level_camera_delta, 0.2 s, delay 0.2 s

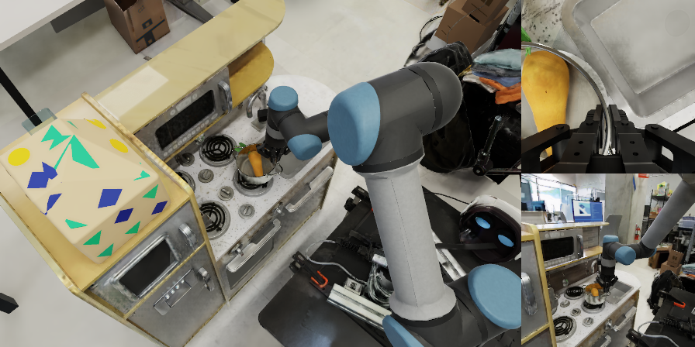R 43 1078 692, -5 100 1, 97 5 23, 6. Camera 1226, 0 86 51, 100 0 0

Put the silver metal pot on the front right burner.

R492497481500509501494
